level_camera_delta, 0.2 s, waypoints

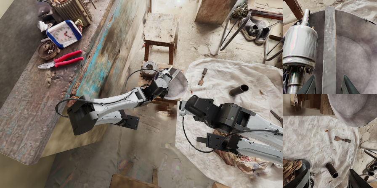R 208 615 127, 3 89 45, 8 -45 89, 47. L 61 685 273, 50 65 57, 76 0 -65, 30. Camera 797, -11 95 30, 99 11 0

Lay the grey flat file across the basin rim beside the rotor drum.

R500500500500500500501 L467479499498501502507
